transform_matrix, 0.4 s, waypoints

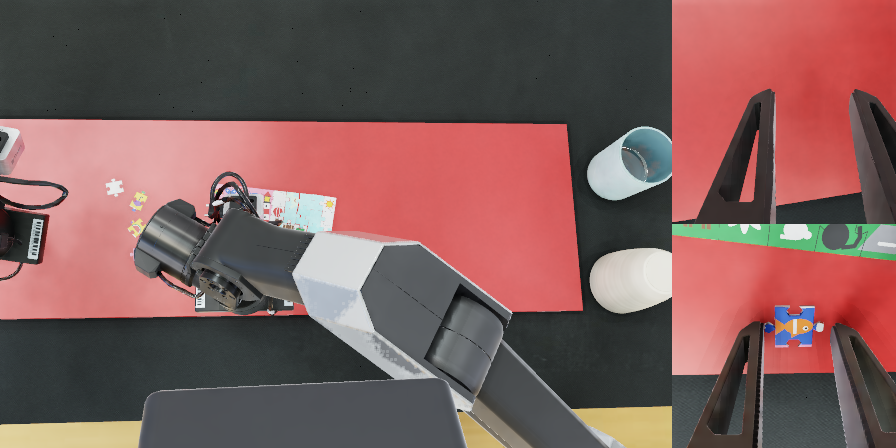R 228 29 19, 0 -1 -100, -2 -100 1, 30. L 309 271 83, 27 -6 -96, -21 -98 1, 31. Camera 150 -3 852, 19 -9 -98, -4 -100 8
right matrix: 1.000 -0.017 0.000 0.228 -0.017 -1.000 -0.014 0.029 0.000 0.014 -1.000 0.019; gripper: 0.030
left matrix: 0.941 -0.208 0.267 0.309 -0.198 -0.978 -0.063 0.271 0.274 0.006 -0.962 0.083; gripper: 0.031

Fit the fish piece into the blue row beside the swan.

right matrix: 1.000 -0.016 0.002 0.229 -0.016 -1.000 -0.009 0.030 0.003 0.009 -1.000 0.028; gripper: 0.029
left matrix: 0.941 -0.209 0.268 0.309 -0.199 -0.978 -0.063 0.271 0.275 0.006 -0.961 0.083; gripper: 0.032
